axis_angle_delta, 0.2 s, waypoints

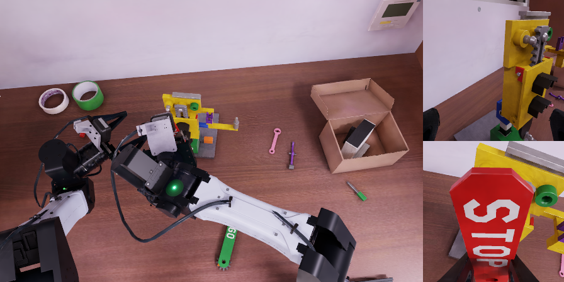R 362 64 270, 88 -11 -45, 0 -97 23, 28. L 416 169 241, 58 -82 2, -82 -58 1, 84. Camera -1 1 919, 47 -3 -88, -9 -100 -2

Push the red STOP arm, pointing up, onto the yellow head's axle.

right position: 1.8 1.9 3.8; rotation: 0.55 -0.70 -0.45 19.2; gripper: 0.0
left position: 0.0 0.0 0.0; gripper: 8.4
